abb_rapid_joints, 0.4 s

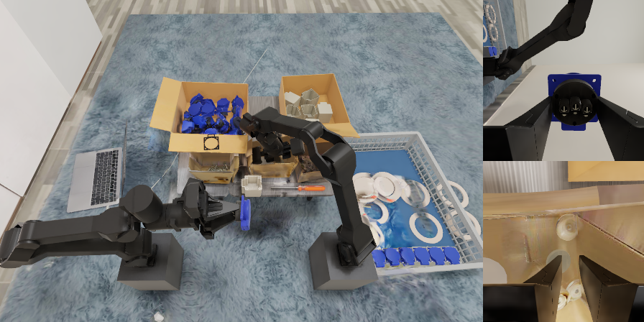R joints 39 126 95 -71 23 41, 332 -133 25, 10 -42 -90, -3 -91 42, 16. L joints -80 29 23 12 8 -91, 23 30 285, 4 -100 8, 0 8 100, 38. Camera -197 15 822, 55 0 -84, 0 -100 0
T_ROB_R: MoveAbsJ [38.5,125.8,95.4,-71.3,23.5,41.3], vmax, fine, tool0;
T_ROB_R: g_MoveTo 16.3;
T_ROB_L: MoveAbsJ [-80.4,29.5,22.7,11.6,7.7,-90.8], vmax, fine, tool0;
T_ROB_L: g_MoveTo 38.3;

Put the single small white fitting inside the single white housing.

T_ROB_R: MoveAbsJ [39.1,125.3,95.7,-71.3,22.6,41.7], vmax, fine, tool0;
T_ROB_R: g_MoveTo 22.3;
T_ROB_L: g_MoveTo 30.7;
